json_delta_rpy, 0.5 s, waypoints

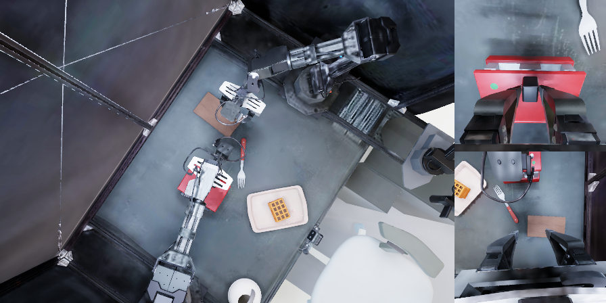R 172 -193 164, -3 49 -87, 100 3 -1, 62. L 129 34 91, -1 12 -99, -100 -6 1, 22. Camera 81 -21 1182, 4 -6 -100, -83 -55 -1

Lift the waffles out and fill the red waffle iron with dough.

{"right": {"position": {"x": 0.1, "y": -0.2, "z": 0.0}, "grip": 1.00}, "left": {"position": {"x": 0.3, "y": -7.2, "z": 2.8}, "rotation": {"roll": -1.4, "pitch": -1.1, "yaw": -0.8}, "grip": 0.70}}
